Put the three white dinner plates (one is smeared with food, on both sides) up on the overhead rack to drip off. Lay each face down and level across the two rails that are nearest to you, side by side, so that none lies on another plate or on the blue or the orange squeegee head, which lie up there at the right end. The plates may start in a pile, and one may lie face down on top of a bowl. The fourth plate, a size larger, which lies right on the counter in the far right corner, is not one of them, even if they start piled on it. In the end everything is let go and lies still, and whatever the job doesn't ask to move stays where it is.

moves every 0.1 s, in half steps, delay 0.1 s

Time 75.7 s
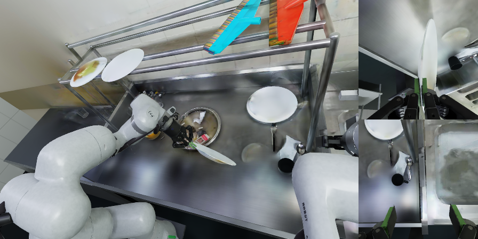C544 R561642321514588546596500471088e502600183 L441679370540588476576482562006e385572280

L519378506488456527494
L516370505489456525494
L514366504487456523494
L513360500485454520494
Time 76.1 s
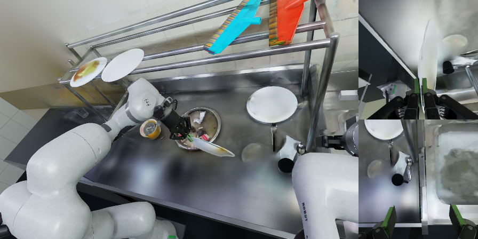C544 R561642321514588546596500471088e502600183 L443663370532591475562500579006e387573276

L510356499485454518494
L508354498482456514494
L504352494480456511494
L500352494475458508494
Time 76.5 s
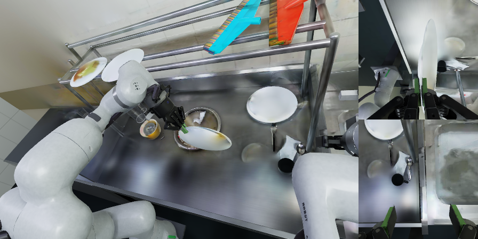C544 R561642321514588546596500471088e502600183 L444644368530591471541516590006e387573274

L496352495473458502494
L494356496470460497494
L497360499466462492494
L505366503462464487494
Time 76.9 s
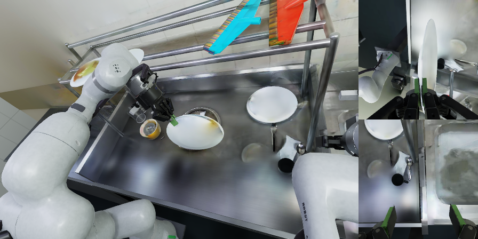C544 R561642321514588546596500471088e502600183 L439625365531588465518531593006e387573276

L508370506458466482494
L509378510457468478494
L506382513456468476494
L505390515458470474494
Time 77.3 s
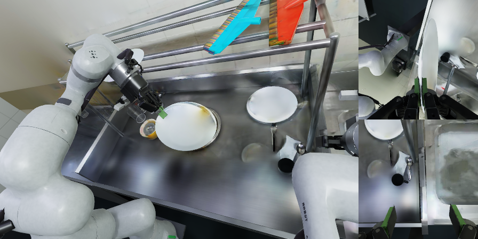C544 R561642321514588546596500471088e502600183 L436609362541579455501549587006e386572281

L502394514458470474494
L501400516459470471495
L499404517461468471495
L500410519463468470495
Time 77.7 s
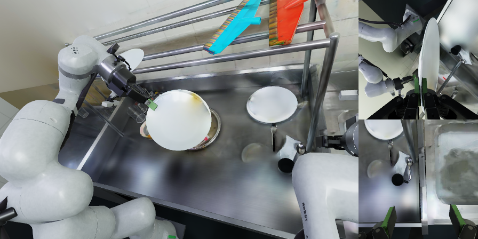C544 R561642321514588546596500471088e502600183 L433596362556564447492567574005e383572286

L498414520464466468495
L498422520465466465495
L499430521467464464495
L499438521469462462495
